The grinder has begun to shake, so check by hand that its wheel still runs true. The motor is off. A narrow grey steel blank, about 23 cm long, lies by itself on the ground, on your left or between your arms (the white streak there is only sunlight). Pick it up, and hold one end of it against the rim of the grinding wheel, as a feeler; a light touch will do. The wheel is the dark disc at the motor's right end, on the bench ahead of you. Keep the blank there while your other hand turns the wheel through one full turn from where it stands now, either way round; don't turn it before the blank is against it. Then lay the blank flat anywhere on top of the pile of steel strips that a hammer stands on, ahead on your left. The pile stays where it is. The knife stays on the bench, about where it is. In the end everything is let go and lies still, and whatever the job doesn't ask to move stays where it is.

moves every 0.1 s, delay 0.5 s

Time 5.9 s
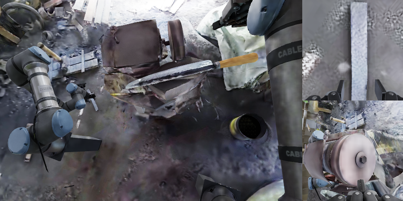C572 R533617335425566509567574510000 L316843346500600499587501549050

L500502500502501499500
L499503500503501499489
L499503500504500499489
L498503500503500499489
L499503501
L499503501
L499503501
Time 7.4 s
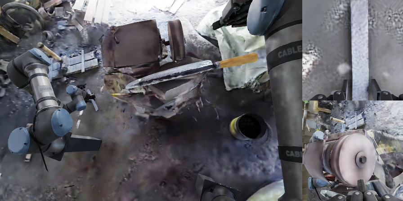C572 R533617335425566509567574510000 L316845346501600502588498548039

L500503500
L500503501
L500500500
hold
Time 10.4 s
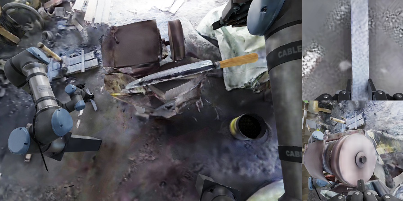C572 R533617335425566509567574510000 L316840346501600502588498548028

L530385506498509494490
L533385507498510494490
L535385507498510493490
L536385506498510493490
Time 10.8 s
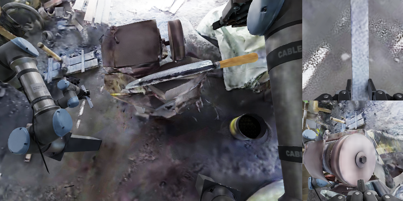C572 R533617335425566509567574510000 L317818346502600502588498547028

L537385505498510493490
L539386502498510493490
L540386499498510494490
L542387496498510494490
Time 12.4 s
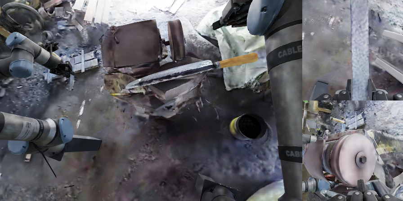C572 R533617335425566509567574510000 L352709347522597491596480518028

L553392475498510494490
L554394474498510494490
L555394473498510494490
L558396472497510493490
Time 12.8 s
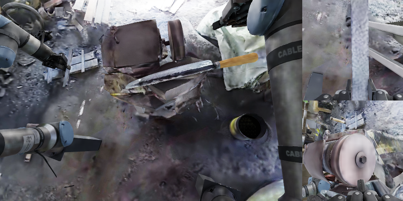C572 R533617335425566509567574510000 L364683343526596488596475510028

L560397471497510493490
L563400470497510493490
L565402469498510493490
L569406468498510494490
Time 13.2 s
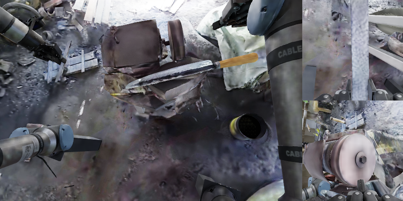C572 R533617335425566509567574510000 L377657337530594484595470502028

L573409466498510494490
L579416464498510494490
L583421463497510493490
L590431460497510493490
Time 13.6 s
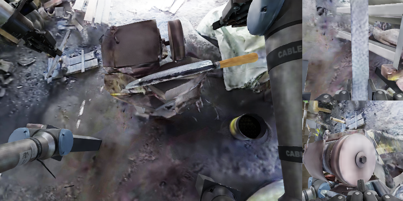C572 R533617335425566509567574510000 L389635332533592480594465496028

L595439459497510493490
L601454457497510493490
L605467455498510494490
R496505499497498501500 L609482454498510494490
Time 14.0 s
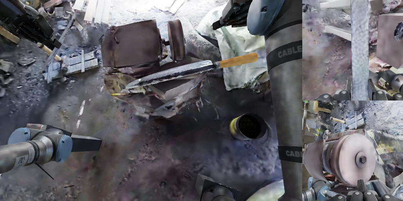C572 R533617335425566509567574510000 L408610323536590475591460488028

R492510498495495502500 L611492454498510493490
R483519497490489505500 L611503458498510493490
R475527496485484507500 L610511461498510493490
R470531495483481509500 L598519472498509494490
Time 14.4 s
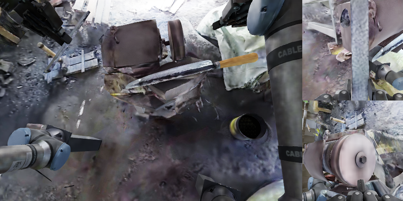C572 R533617335425566509567574510000 L430595314539587470587454481028

R467532495481480510500 L587525482498507496490
R469528495485484508500 L572531494499505497490
R471523496488488507500 L560535503499503498490
R473519497492492504500 L550539511
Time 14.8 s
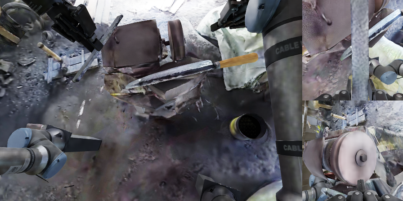C572 R531618334425565505566575510000 L453592305541585466583450476028

R475517497495495503500 L542541517
R475514498498497501500 L534539519
R475513498 L527537519
R480510498 L518527514
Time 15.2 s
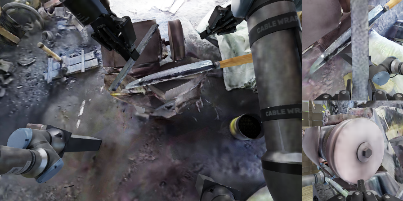C572 R523627333421558482558581508000 L478598300542582462579446471028

R486506498 L512518509
R492502498 L507511505
R496501499 L504506502
R498500499 L503504501
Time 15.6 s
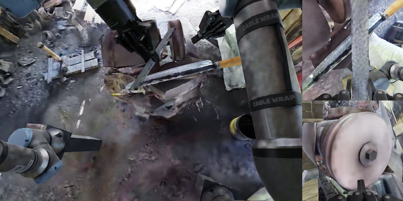C572 R517630332420555475555583507000 L488607303542582461578445470028

L502502500
L502502500
hold
hold
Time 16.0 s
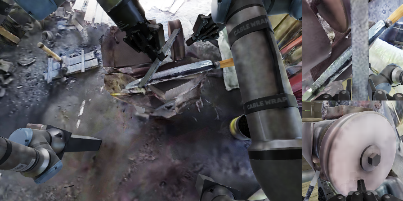C572 R514632332421555474555583507000 L491611306542582461578445470028

hold
hold
hold
R501500500500501500500
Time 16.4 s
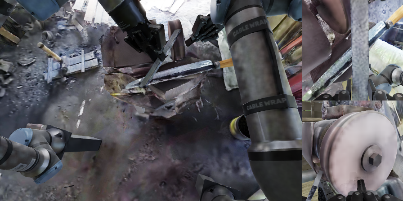C572 R513633332421555474555583507000 L492612306542582461578445470028

R500499499
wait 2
R499500499
hold
R498500499
R497500500
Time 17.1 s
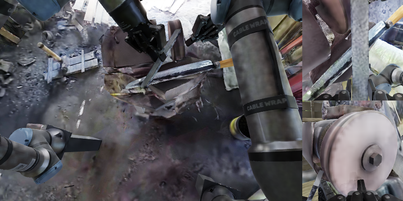C572 R513632332421555475555583507000 L492612306542582461578445470028

R497500500
R497500500
R497500500
R498500500
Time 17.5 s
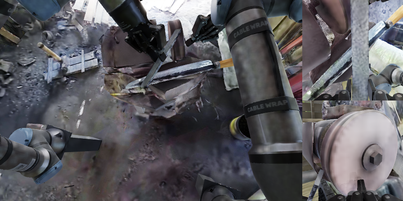C572 R513632331420555475555583507000 L492612306542582461578445470028

R498500500
hold
R498500500 L500500499
L501502499
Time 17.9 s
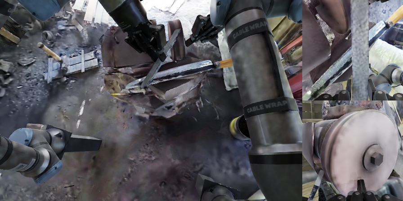C572 R512632331420555475555583506000 L492612306542582461578445470028

L502503498
L503505497
L503506497
R499501499 L503506497
L503506497
L504506497
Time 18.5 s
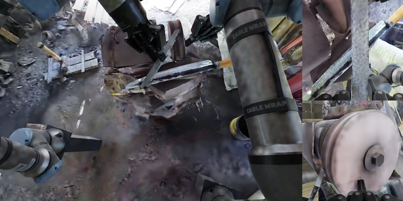C572 R512632331420555475556583506000 L492613306542582461578445470028

R500500500 L504506497
L504506497
L504506497
L504507497
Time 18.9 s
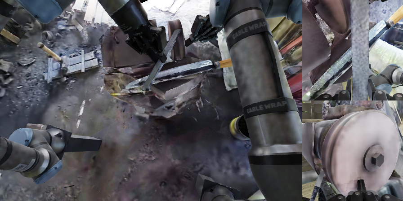C572 R512632331420555475556583507000 L492614306542582461578445470028

L503506497
L503505498
L502504498
L502503498
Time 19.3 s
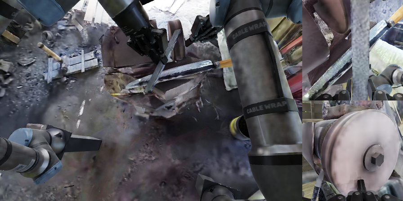C572 R512632331420555475556583507000 L493615305542582461578445470028

L502503498
L502503498
L501502499
L501502499
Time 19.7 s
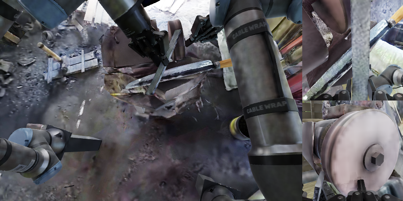C572 R512632331420555475556583506000 L494616304542582461578445470028

hold
hold
hold
R499500500
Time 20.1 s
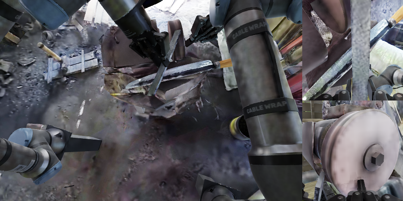C572 R512632331420555475556583506000 L494617304542582461578445470028

hold
R499499502500501501500 L501501500
R499499503
R499497505500502501500
R499495507
R498493511501503501500
R498492514502504501500
R498491517503505501500 L500501500
R498492518503505501500
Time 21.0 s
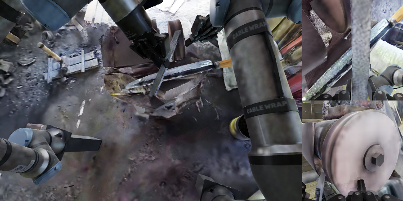C572 R512632331420555476555583506000 L494617304542582461578445470028

R498493519503505501500
R498494520504506501500 L500501499
R498496520504506501500
R498497521504506501500
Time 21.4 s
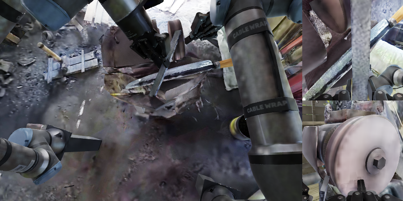C572 R512631333419555478555583506000 L495617304542582461578445470028

R498500520503506501500
R497502520503506501500
R498504520503505501500 L500500500
R498506519503505501500
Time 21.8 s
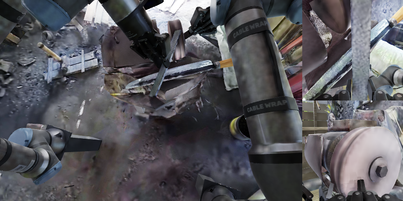C572 R511629338418555483555583506000 L495618304542582461578445470028

R498509519503505501500 L500500500
R498510518503505500500 L501500499
R498512517503505500500
R498514516503505500500
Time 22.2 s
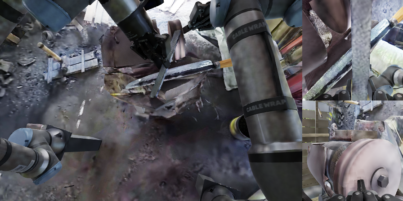C572 R510628342417555489555584506000 L495618304542582461578445470028

R498515515502504500500
R498517514502504500500
R498518513502504500500
R498519512502503500500 L500501500
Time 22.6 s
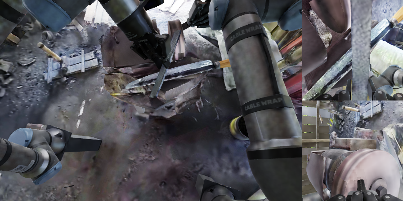C572 R510630347416554494554584506000 L495618304542582461578445470028

R498520510501503500500
R498520509
R499521506
R499521505501501500500 L500501500
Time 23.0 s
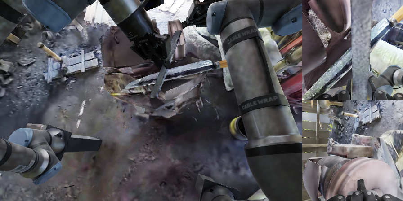C572 R509632350416554498554584506000 L495618303542582461578445470028

R499522503
R499522502
R499522500 L501501500
R499522498499500500500
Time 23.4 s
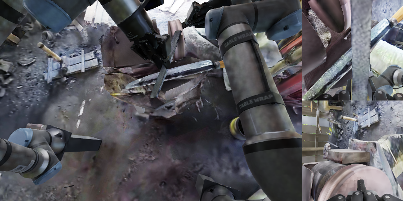C572 R509637353416554501554584506000 L495618303542582461578445470028

R499521496499499500500
R499521495 L501501499
R499520493498498500500
R499520492498497500500
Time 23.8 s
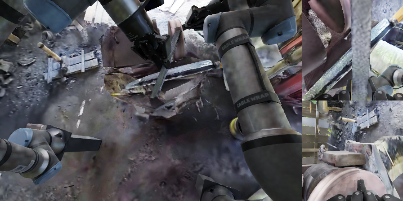C572 R509641354416554502554584506000 L495618303542582461578445470028

R499519490497497500500
R499518488497496500500
R500517487497496500500
R500519483496495500500 L500501500
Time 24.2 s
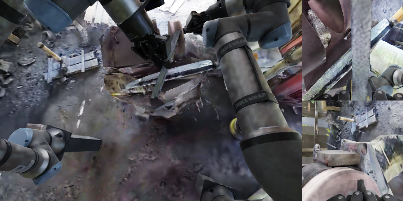C572 R509646353416554502554584506000 L495618303542582461578445470028

R500517482496495500500
R500515482496495500500
R501512482496494500500 L500501500
R501510481496494500500
